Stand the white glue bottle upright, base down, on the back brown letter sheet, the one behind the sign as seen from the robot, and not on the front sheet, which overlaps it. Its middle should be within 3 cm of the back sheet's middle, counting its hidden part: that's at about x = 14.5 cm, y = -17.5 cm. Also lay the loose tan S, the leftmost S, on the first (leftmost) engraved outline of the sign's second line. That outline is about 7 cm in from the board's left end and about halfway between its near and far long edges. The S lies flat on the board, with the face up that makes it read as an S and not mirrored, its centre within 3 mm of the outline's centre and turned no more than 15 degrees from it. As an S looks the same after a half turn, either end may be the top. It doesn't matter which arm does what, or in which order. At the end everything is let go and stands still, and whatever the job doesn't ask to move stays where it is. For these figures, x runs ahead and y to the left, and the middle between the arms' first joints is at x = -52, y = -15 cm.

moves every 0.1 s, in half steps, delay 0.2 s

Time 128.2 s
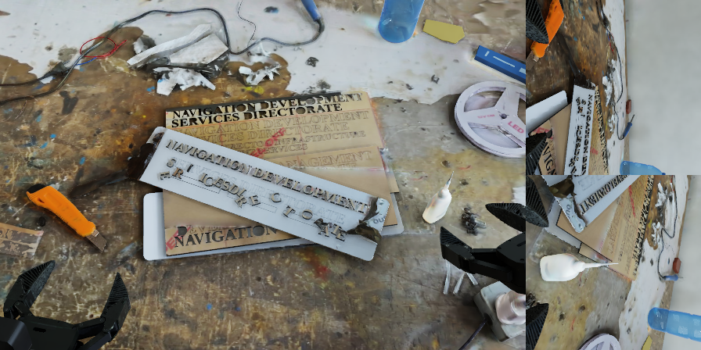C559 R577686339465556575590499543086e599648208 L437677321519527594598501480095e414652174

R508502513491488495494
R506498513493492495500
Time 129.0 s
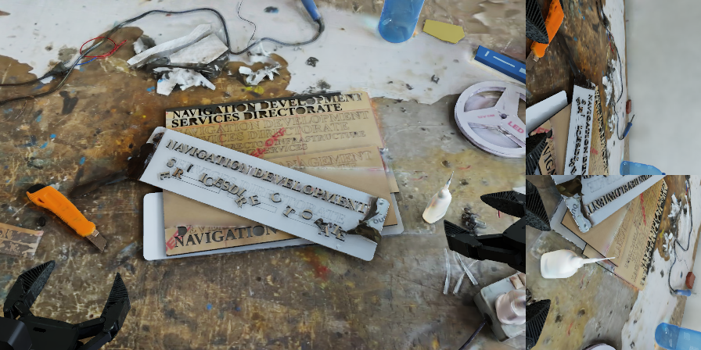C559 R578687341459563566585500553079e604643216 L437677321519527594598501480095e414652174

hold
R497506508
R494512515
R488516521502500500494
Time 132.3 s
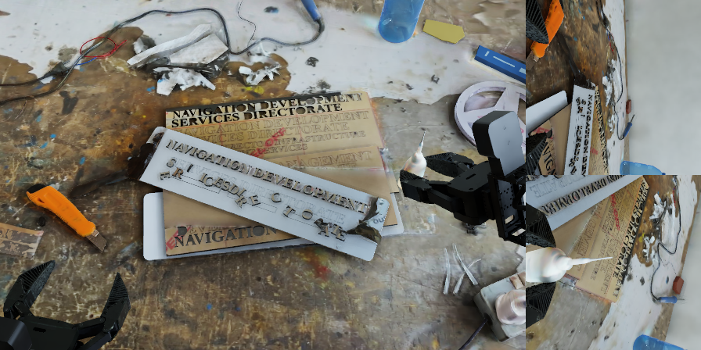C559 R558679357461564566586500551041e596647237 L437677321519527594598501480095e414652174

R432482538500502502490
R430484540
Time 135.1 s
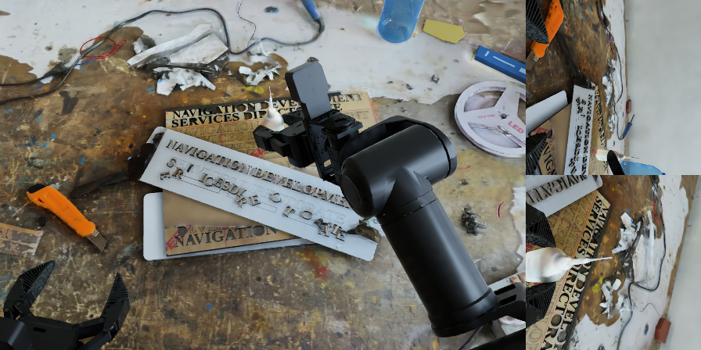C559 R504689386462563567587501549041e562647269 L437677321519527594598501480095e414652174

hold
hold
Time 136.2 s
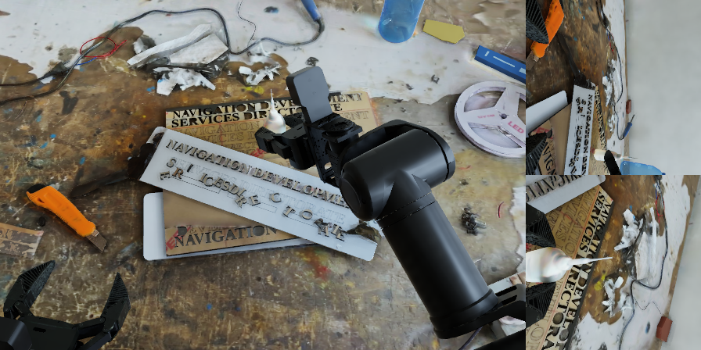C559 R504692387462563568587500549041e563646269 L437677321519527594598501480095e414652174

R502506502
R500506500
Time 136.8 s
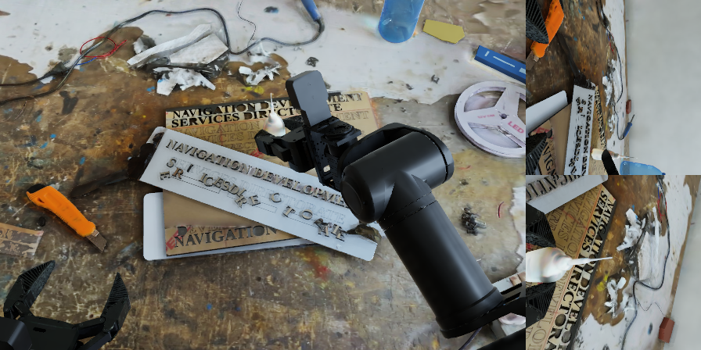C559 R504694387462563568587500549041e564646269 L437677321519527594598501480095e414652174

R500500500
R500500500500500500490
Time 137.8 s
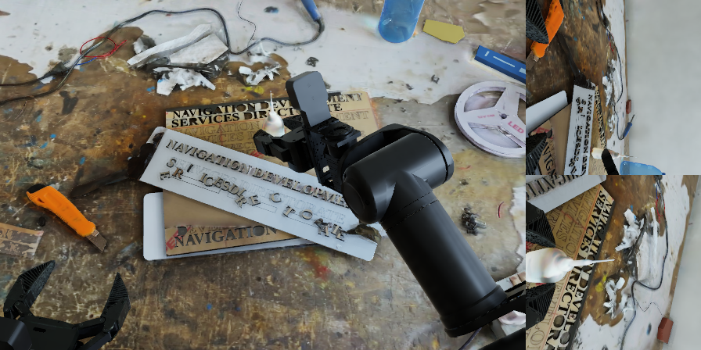C559 R504694387461562568587500549052e565645270 L437677321519527594598501480095e414652174

R500498502
hold
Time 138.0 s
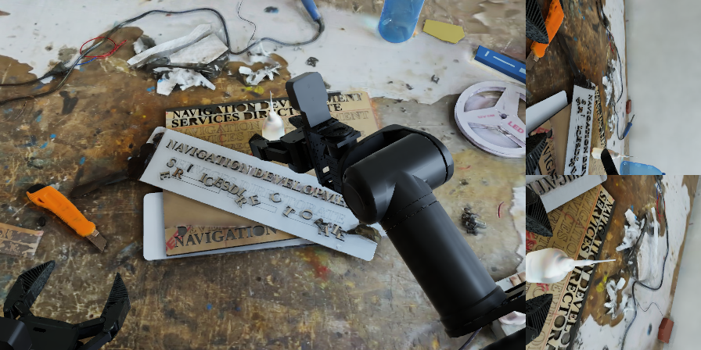C559 R504694387461562568587501549069e565645270 L437677321519527594598501480095e414652174

hold
hold
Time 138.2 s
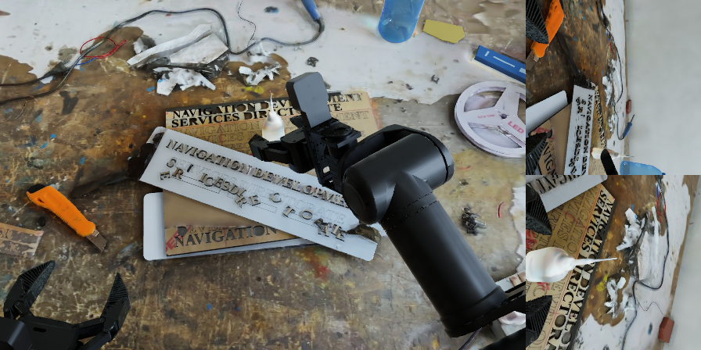C559 R504694387462562569587500549071e565645269 L437677321519527594598501480095e414652174

R508482483
R516468466
R534452448
R542442431
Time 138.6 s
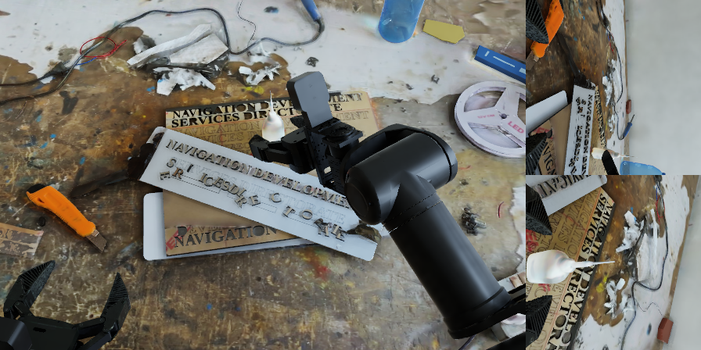C559 R505691385461562568587501549071e567645268 L437677321519527594598501480095e414652174

R543442435
R538452443
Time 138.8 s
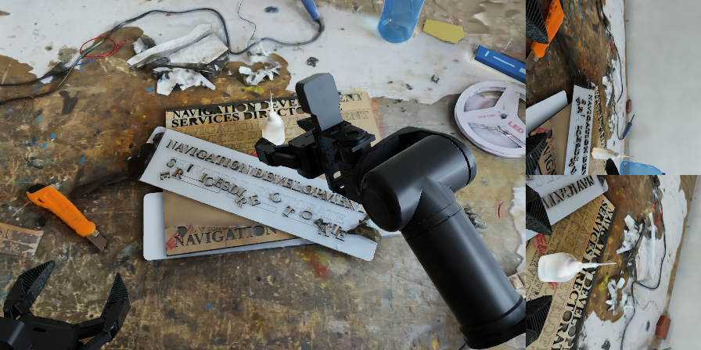C559 R508686379461562568587501549071e572646265 L437677321519527594598501480095e414652174

R528466459
R521476471
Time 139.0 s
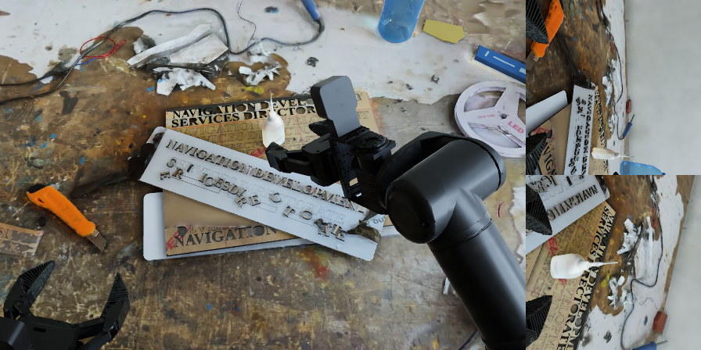C559 R512680373461562568587501549071e576647261 L437677321519527594598501480095e414652174

R510490485
R503498494
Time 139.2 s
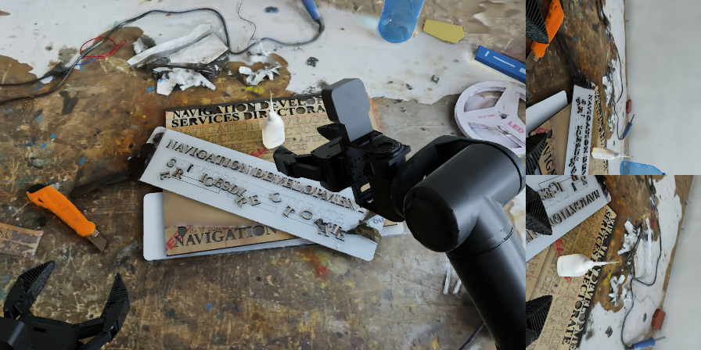C559 R514677369461562568587501549071e579647259 L437677321519527594598501480095e414652174

R500502496
hold
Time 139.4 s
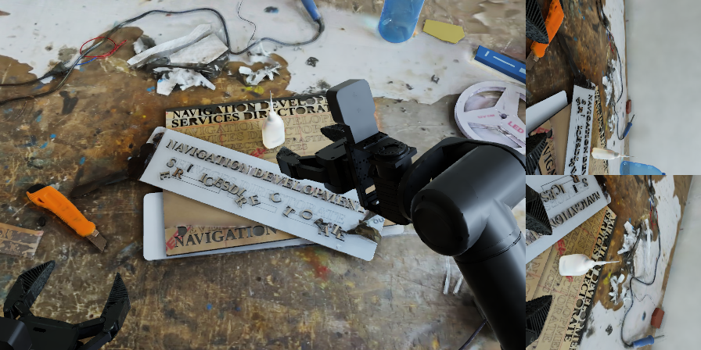C559 R515676368461562569587500549071e580648258 L437677321519527594598501480095e414652174

hold
hold
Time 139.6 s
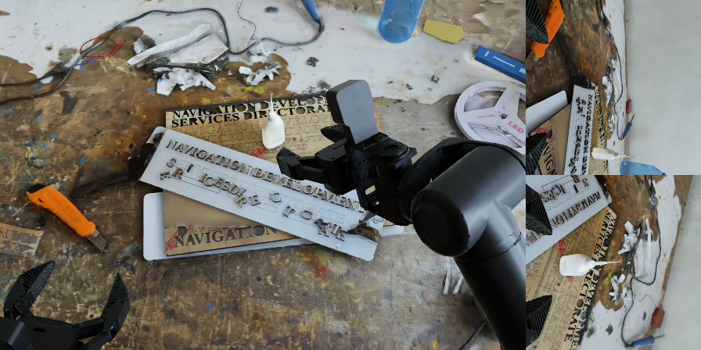C559 R515676368461562569587500549071e580648258 L437677321519527594598501480095e414652174

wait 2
L506502517492502503495
L510504533484502504495
L517490558483504506486e454560608
L522492572477506509488e455570652
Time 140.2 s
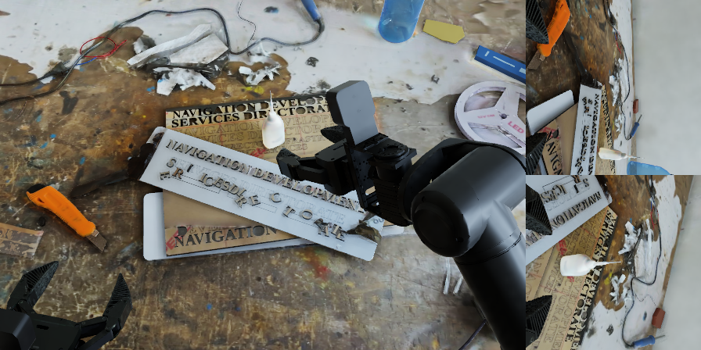C559 R515676368461562569587500549071e580648258 L438680322519533592598501479094e412654178

L514482555489506509491
L515476559491504507485
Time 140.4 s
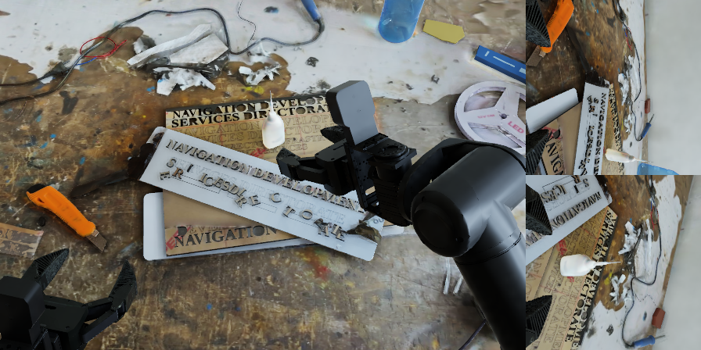C559 R515676368461562568587500549071e580648258 L440682327519543588598500478087e409660188

L521504560475504507489
L517486562484504504491
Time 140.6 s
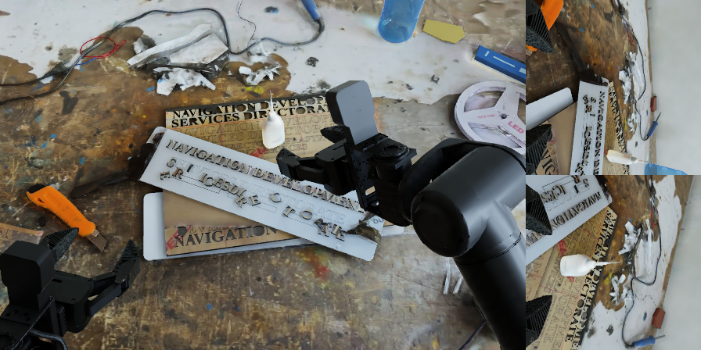C559 R515676368461562568587500549071e580648258 L441681332520548586597502476080e408665201

L518482566487504506486e516510643
L521508564475506509488e477478668
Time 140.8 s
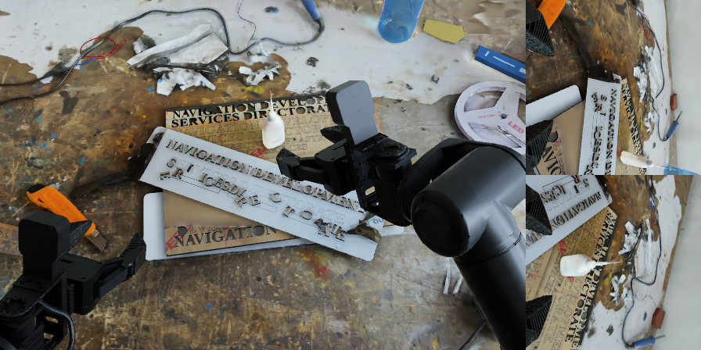C559 R515676368461562568587500549071e580648258 L443683337520556580597503475073e410669215

L514494557485504506491
L505502560477502509486e449446635
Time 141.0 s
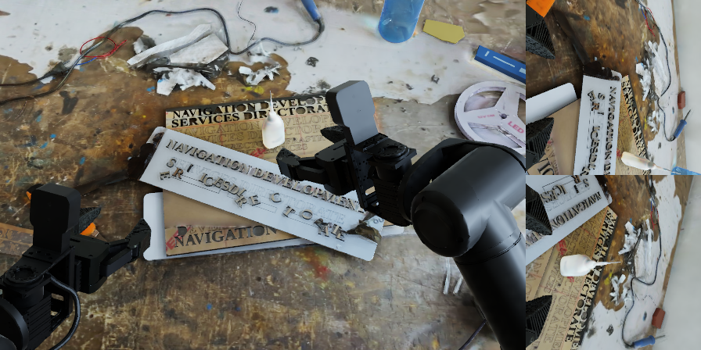C559 R515676368461562568587500549071e580648258 L446684341520562576596502473066e410670228

L512512569471504509488
L504508556477502509491e466438612
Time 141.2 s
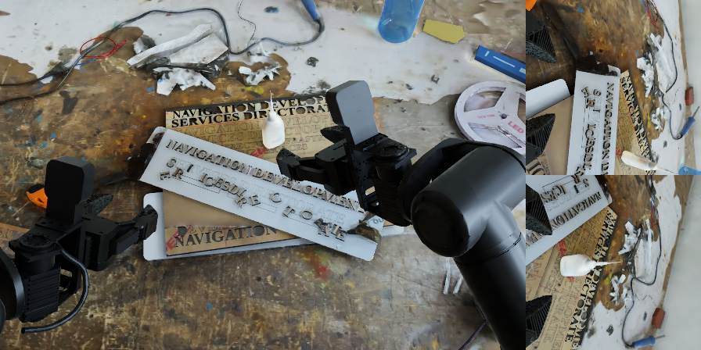C559 R515676368461562568587500549071e580648258 L448684346520567571596502471060e407667242

L505506558479504508486e487436602
L516522557471506511489
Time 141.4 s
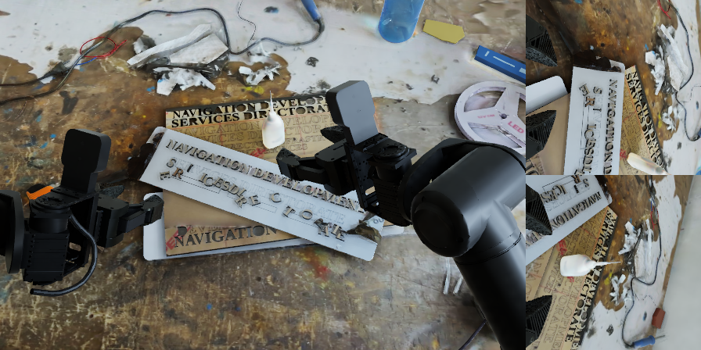C559 R515676368461562568587500549071e580648258 L449685353519576563595502469050e404659256

L511508545481504508491
L515504541485504506486e506438568
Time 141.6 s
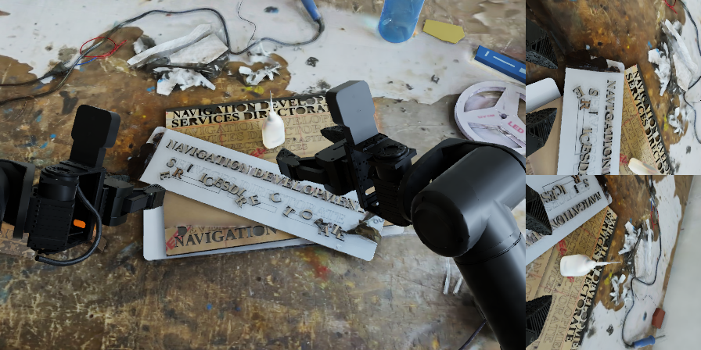C559 R515676368461562568587500549071e580648258 L450688356518581556595502467045e403655263

L514514537479504506488e508430570
L509512541479502508491
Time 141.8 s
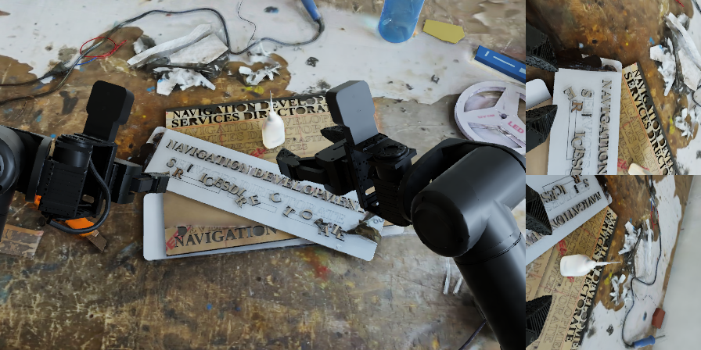C559 R515676368461562568587500549071e580648258 L452689360517585550594502466039e405649272

L507502529489502505500
L510502521490502503492
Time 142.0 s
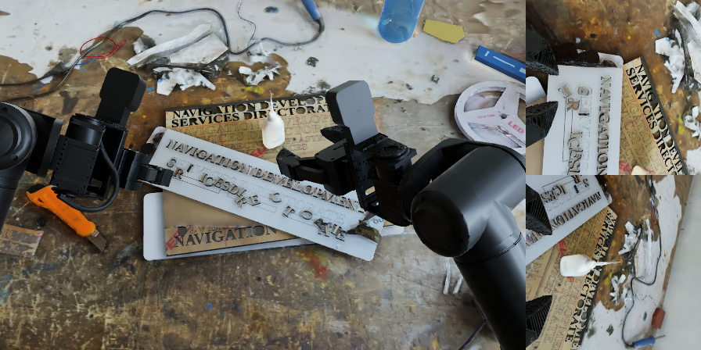C559 R515676368461562568587500549071e580648258 L453691364515589543594501465031e406643279

L508508517490502503493e504450532
L508506517490502503494e500446532
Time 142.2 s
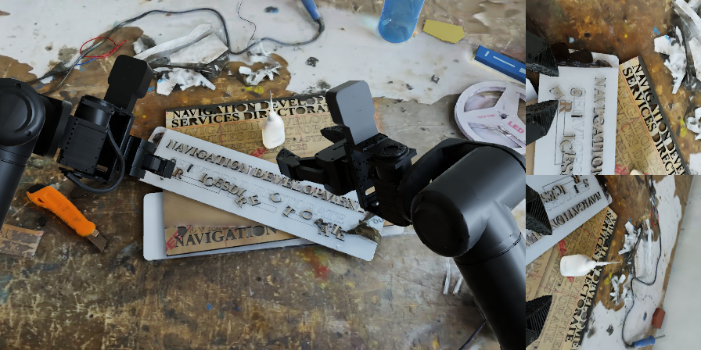C559 R515676368461562568587500549071e580648258 L454692367514591538593501464028e409637284

L494506517493502507500
L498502516494500505500
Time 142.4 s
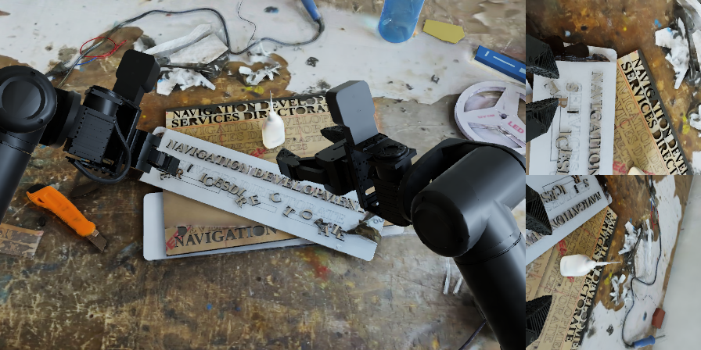C559 R515676368461562568587500549071e580648258 L456692368515592535593499463024e409633286

L508502513494502503500
L507504511492502501500e513456523
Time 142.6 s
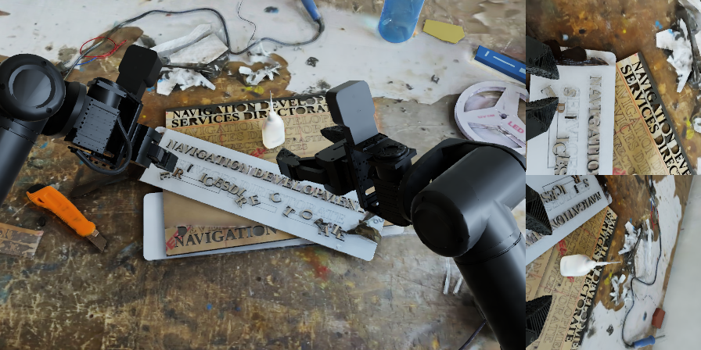C559 R515676368461562568587500549071e580648258 L455693370513593533593501463022e410629289

L505504511492502503500e511452523
L491500511
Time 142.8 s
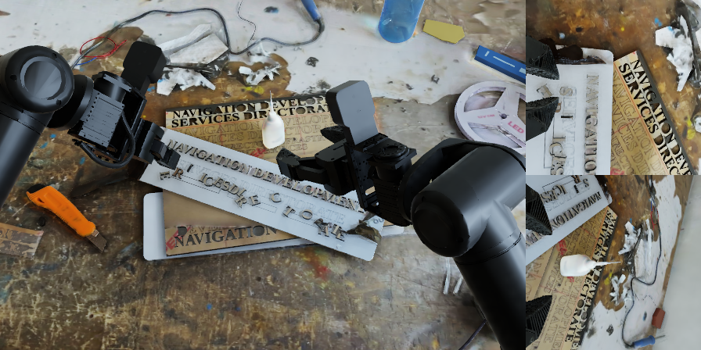C559 R515676368461562568587500549071e580648258 L456694370513594531593499462022e412626291

L493498507
hold
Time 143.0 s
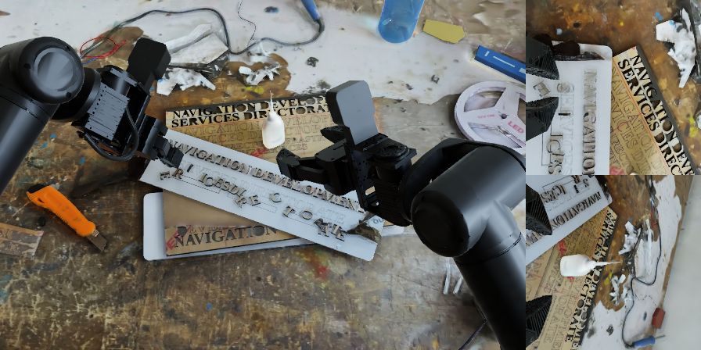C559 R515676368461562568587500549071e580648258 L456694372512595528592500462022e413622293

hold
hold
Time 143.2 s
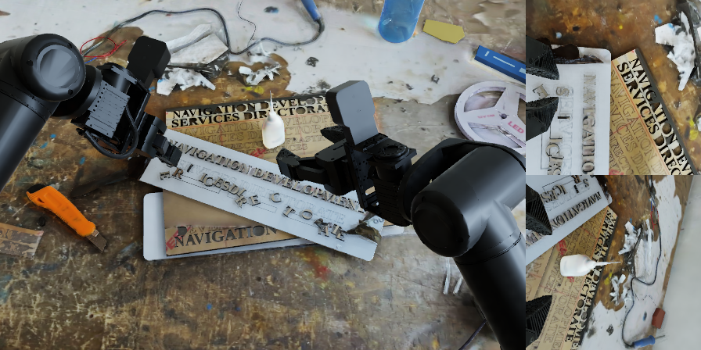C559 R515676368461562568587500549071e580648258 L456694372512595528592500462022e413621293

hold
L509504505
L513508513500498500500
L513514511
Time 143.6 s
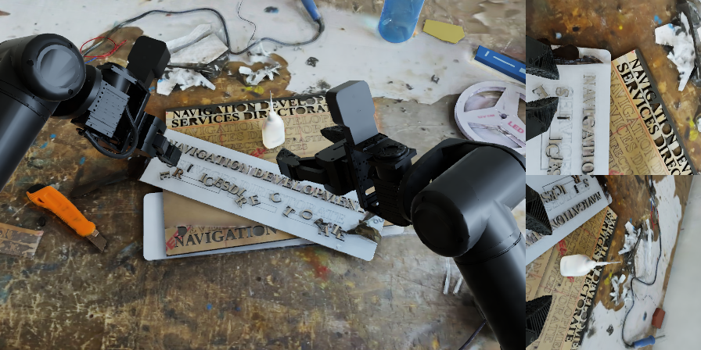C559 R515676368461562568587500549071e580648258 L456694372512595528592500462022e414621293

L507516507
L504516504e498488504
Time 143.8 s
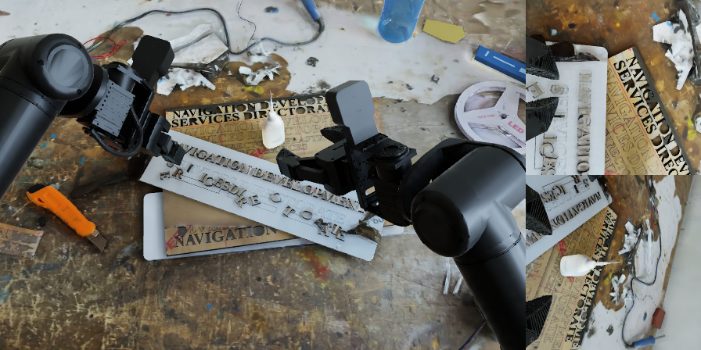C559 R515676368461562568587500549071e580648258 L457695373512595528593500462022e415621294

L504510504e496486502
L491510505
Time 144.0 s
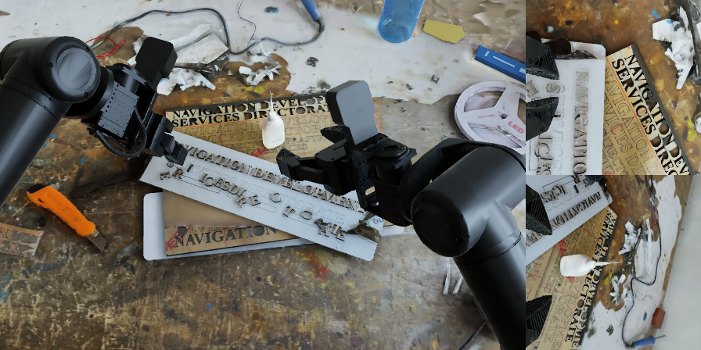C559 R515676368461562568587500549071e580648258 L459697374512595528593499462022e416620294

L492514501
L496512498
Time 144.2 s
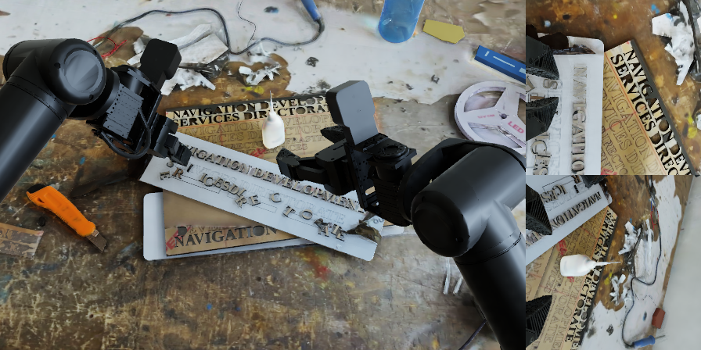C559 R515676368461562568587500549071e580648258 L459698374512595528593500462022e416619294

L496512498
L496508500
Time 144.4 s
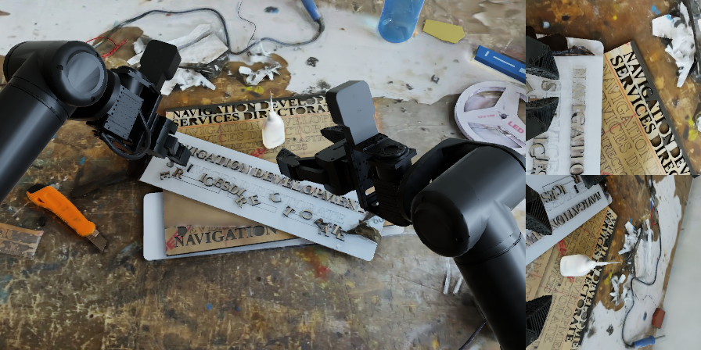C559 R515676368461562568587500549071e580648258 L459699374512595529593500462022e416619294

L496506498
L498504498500498500478e492490501
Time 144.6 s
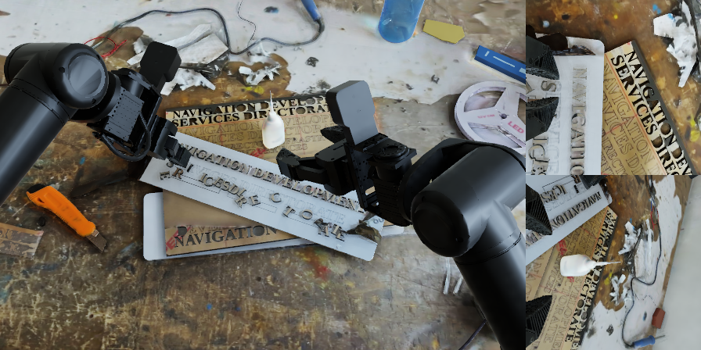C559 R515676368461562568587500549071e580648258 L459699375512595529593500462022e416619294

L498502498500498500478e492490501
L488502501500500504485
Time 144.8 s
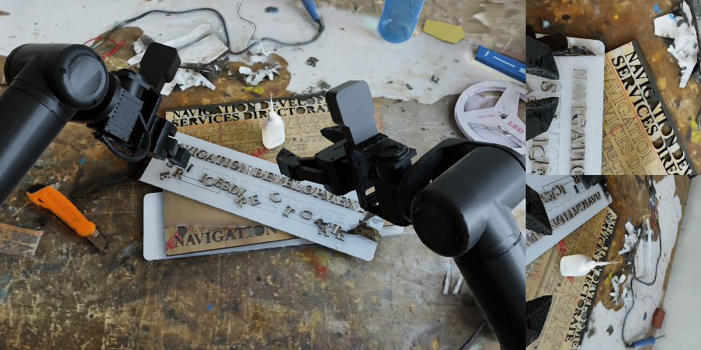C559 R515676368461562568587500549071e580648258 L459700374512595528593499463019e416619294

L492502499500500502492
L494502499500500500492
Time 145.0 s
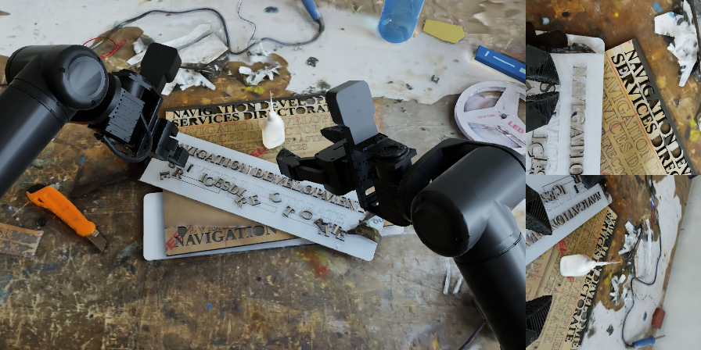C559 R515676368461562568587500549071e580648258 L459700374512595529593499463009e415618294

L496502498500500500492
hold
